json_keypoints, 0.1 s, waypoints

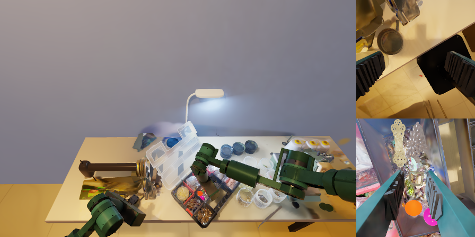R 408 -137 60, 14 -22 -96, -87 -49 -1, 27. L 287 189 117, 22 -13 -97, -50 -86 0, 80. Base. Camera 58 -1 899, 71 1 -71, 1 -100 -1
{"right": {"points": [391.1, -109.6, 175.4, 428.0, -125.1, 59.9, 387.2, -148.1, 59.5]}, "left": {"points": [261.1, 204.0, 233.1, 261.9, 145.4, 117.1, 312.3, 231.8, 116.9]}, "base": [0.0, 0.0, 0.000]}

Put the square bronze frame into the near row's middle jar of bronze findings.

{"right": {"points": [391.7, -109.5, 174.2, 427.9, -125.5, 58.6, 387.4, -147.8, 58.2]}, "left": {"points": [261.4, 204.3, 233.1, 262.3, 145.7, 117.1, 312.6, 232.1, 116.9]}, "base": [-0.1, 0.0, 0.000]}
